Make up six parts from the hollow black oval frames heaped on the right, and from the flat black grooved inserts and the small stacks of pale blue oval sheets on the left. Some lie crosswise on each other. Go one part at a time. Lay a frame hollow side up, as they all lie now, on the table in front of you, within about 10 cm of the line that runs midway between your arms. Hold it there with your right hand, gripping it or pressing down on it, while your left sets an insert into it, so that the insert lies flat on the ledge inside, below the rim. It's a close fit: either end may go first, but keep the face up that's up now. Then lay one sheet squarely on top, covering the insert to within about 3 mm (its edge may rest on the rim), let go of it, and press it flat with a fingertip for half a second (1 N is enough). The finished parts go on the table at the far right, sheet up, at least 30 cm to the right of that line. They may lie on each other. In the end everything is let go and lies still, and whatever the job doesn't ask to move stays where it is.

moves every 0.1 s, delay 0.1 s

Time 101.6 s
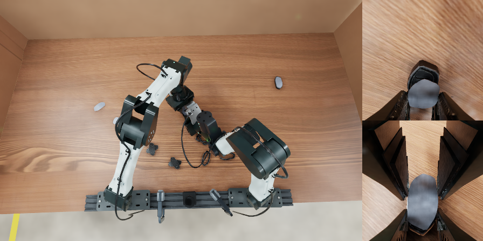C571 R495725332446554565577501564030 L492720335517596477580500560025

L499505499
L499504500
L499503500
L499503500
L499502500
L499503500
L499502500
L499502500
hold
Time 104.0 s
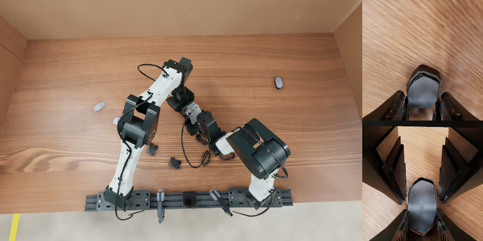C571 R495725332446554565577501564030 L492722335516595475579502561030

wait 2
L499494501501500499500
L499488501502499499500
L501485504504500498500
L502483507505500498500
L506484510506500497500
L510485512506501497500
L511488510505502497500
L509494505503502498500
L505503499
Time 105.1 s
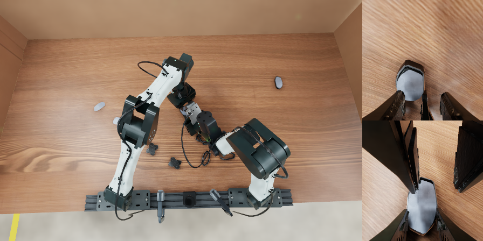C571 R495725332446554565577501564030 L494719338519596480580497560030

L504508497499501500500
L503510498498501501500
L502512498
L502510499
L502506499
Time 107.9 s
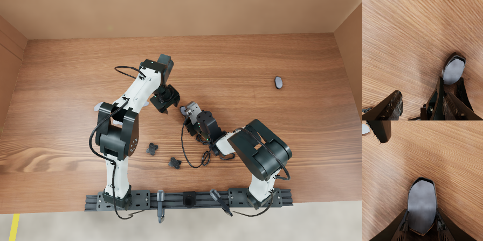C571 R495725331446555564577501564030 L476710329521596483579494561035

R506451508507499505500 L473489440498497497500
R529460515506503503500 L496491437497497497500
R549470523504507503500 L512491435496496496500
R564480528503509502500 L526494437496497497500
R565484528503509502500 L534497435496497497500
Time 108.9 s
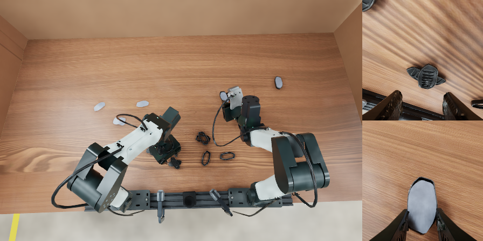C571 R540716346467557575592501539030 L479716280519593468581504559035

R566479540509508501500 L506493498501497497500
R566489536506507500500 L505491501502498497500
R566494535505507500500 L504491502502498496500
R559500531505505500500 L504499502502499496500
R551506527505503500500 L504506502502499496500
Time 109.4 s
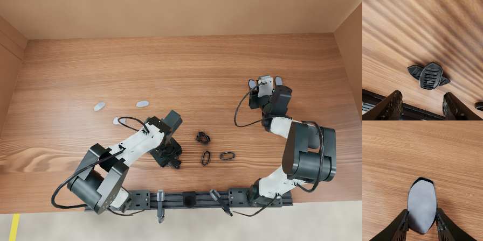C571 R570716358482555581598500522030 L480717279519593468580504560035

R533511521505500500500 L502506501
R522511518506498500500 L500502499
R510505516506497500500
R506500514505497500500
R504495514505497500500
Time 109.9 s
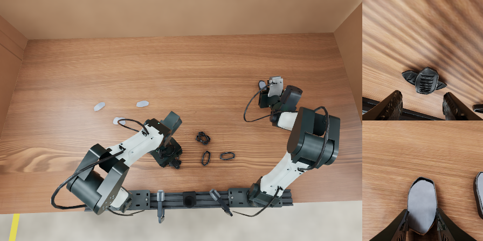C571 R582725361484557581598502518030 L481719279521593470580501560035

R504495513505497500500
R504497511504498500500
R503499510503498501500
R503499509503499501500
R503499508503499500500
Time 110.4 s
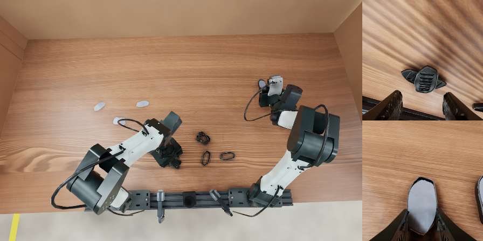C571 R582725363483556581598502519030 L481719279522593470580501561035

R504499508503499500500
R503499508503499500500
R503499508503499500500
R503499507503499500500
R503499505
R502498503
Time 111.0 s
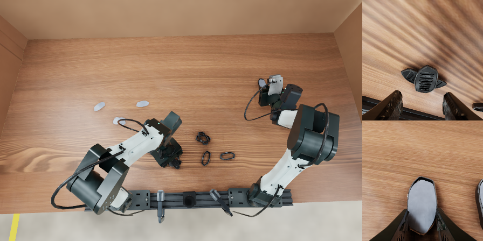C571 R582725364482555581598502520030 L481719279522593470580501561035

R502498502
R502499502
R502498502
R501499501
hold
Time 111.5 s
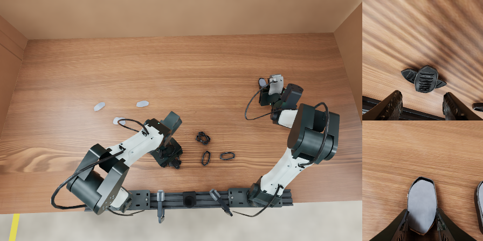C571 R582725365482555582598502520030 L481719279522593470580501561035

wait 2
R501500500
R500502500
R500502500500500500521
R500502500499500501521
R500501500499500501511
hold
R499500499
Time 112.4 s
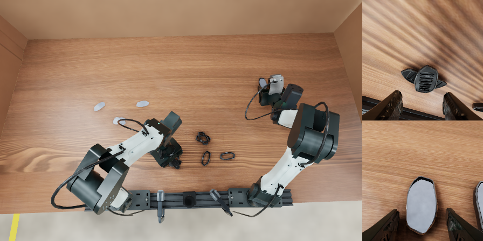C571 R583726365482554582598501520050 L481719279522593470580501561035

hold
R499489501502500499500
R500477502505500498500
R501462500508501497500
R503448497510501496500
R492444488509500495500
R482451478506499495500
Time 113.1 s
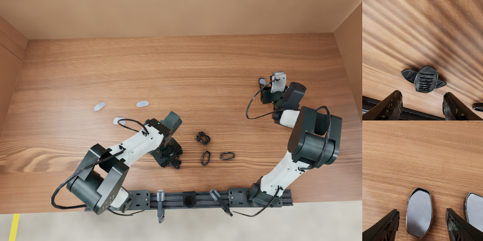C571 R583718365483550585598499520050 L481719279522593470580501561035

R465472463497495495500
R451487454490492496500
R442494451487490495500
R443495451487490494500
R446497451487490493495
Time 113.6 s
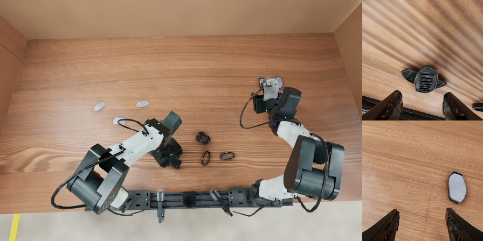C571 R568711348477562575596501529050 L481719279522593470580501561035

R448499451487491493495
R448502451487491492500
R448504451487492492500
R449505450487493493500
R450505450486494493500
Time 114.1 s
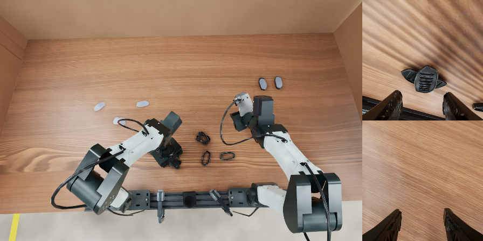C571 R543713326471581552588502547046 L481719279522593470580501561035

R450505450487494492500
R449502452489493492500
R455498463494493493500
R461498472496494495500
R474503483498497496500
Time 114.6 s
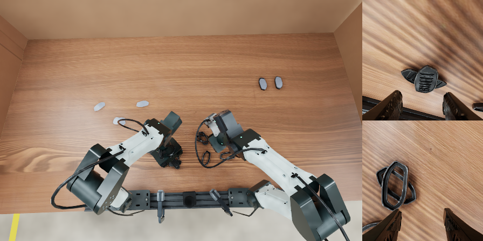C571 R522718302473593526578505563046 L481719279522593470580501561035

R483507488498499496500
R492503496
R495498501
R497495503503501500500
R496494503503501500500
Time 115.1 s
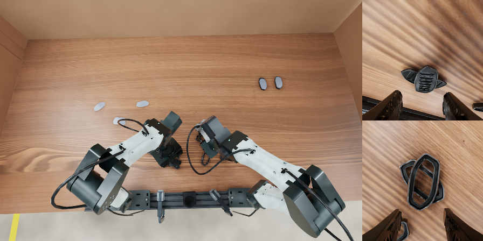C571 R517721297477595520576505565046 L481719279522593470580501561035

R496495503503501500500
R496495502503500500500
R498496502
R499496502
R498496502
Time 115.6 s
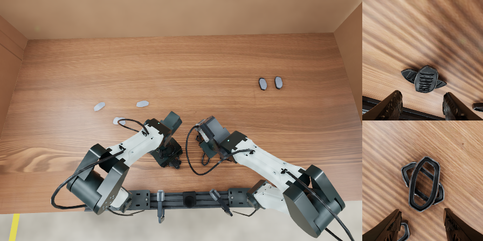C571 R517720298477595522576503565046 L481719279522593470580501561035

R498497501
R499498500
hold
hold
hold
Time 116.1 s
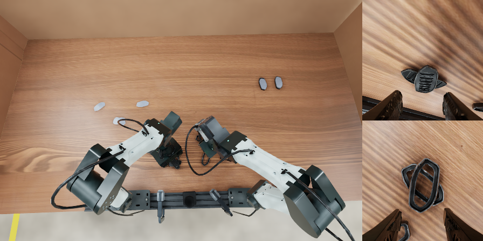C571 R516720298477595523576503565046 L481719279522593470580501561035

hold
hold
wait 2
R498505503499506500500 L501504500
R495510507498513500500 L502508501
R495515507498512499500 L502511500
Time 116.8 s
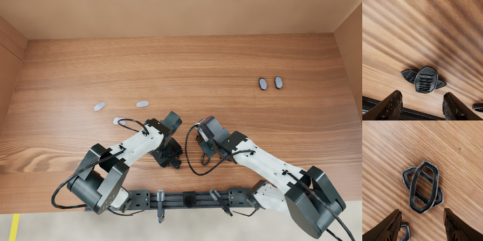C571 R516719299477594524578503563046 L481719279522593470580500561035

R497517505497508498500 L500512498
R500513503498505498500 L499510496
R500511502498503498500 L497509494
R501509501498502498500 L496507494
R501508500498501498500 L496505494
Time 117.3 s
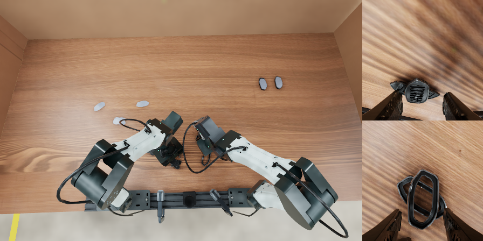C571 R514723300479595525583504556046 L482722281523593471579499561035

R501506500 L497504494
R501506500 L497504494
R501506500 L497504494
R501506500 L497503495
R501504500 L499502497
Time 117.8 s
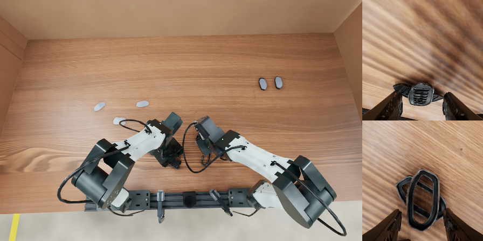C571 R514724300480595524583504556046 L482723280523593470579500561035

hold
hold
hold
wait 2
R500500500500500500480 L500500499500501500482
R500500500500500500480 L500500500500501500482
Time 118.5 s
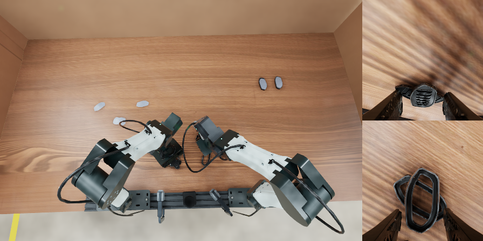C571 R515725300481595523583503556040 L481723279522593470579501561031

R500500500500500500491 L500500500500500500491
R500500500500500500495
R500500500500500500495
R500500500500500500495
R500500500500500500505 L500500500500500500507
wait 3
R498490502501499501500
R496479504503498502500
R489474513503497503500
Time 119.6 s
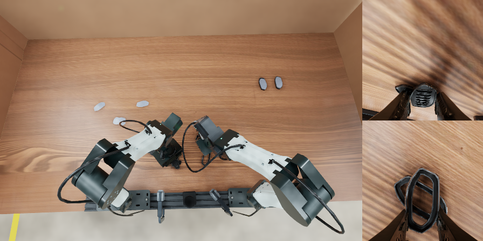C571 R514724301481595523583503556031 L481723279522593470579501561021

R483471522504496503500
R475477538504495503500
R472488547502494501500
R472501549499493499500
R474505549498494499500
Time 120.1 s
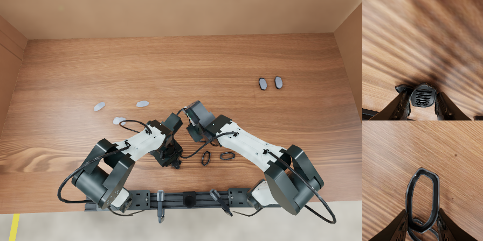C571 R504715315477593529581502558031 L481723279522593470579501561021

R478512541497494499500
R482517534497495499500
R489520522497496499500
R494520515497497500500
R498516508497498500500
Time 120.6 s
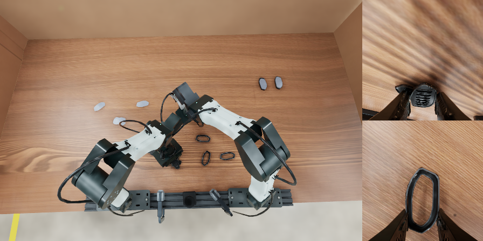C571 R494721331478594526579501561031 L481723279522593470579501561021

R500513505497498500500
R501510502497498500500
R501509501497498501500
R502508501497498501500
R502508501497499501500
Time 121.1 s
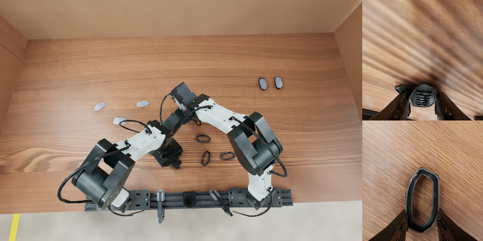C571 R494725332480595524578501562031 L481723279522593470579501561021

R502506501497499501515
R501504501498499501515
R501502501498499501509
R502502501
R502502501
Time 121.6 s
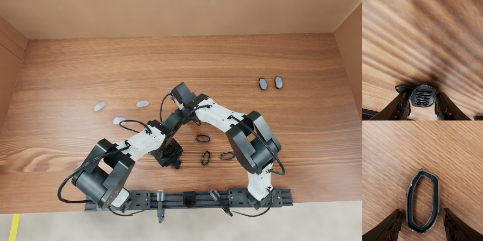C571 R494726332480595523578501562045 L481723279522593470579501561021

R503503500
R501488501501499503500 L501491501
R499472502505498505500 L501482502501500499500
R499471500511499509500 L501476503502502499500
R501471498517499514500 L504470508505503497500
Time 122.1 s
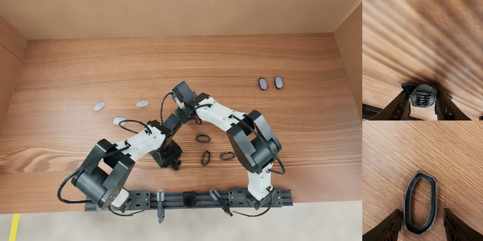C571 R493725334477594525578502563045 L480722277520592467579505561021

R507485490519499515500 L503475524507504496500
R512500483518499514500 L498482536508504497500
R514507480518499514500 L490487555509503498500
R515506480519499515500 L483491567509502500500
R513500483517499514500 L480493574509502501500
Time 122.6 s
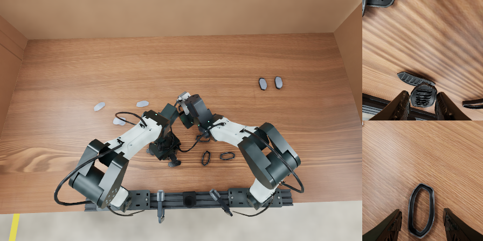C571 R493721334455572553577501564045 L479716287522593470579501561021

R513498484515500512500 L479492576510503501500
R510497487511500509500 L479492576510503501500
R509503487507500505500 L478492576510502501500
R508509489 L482492576509500502500
R507512490 L486493577509499502500
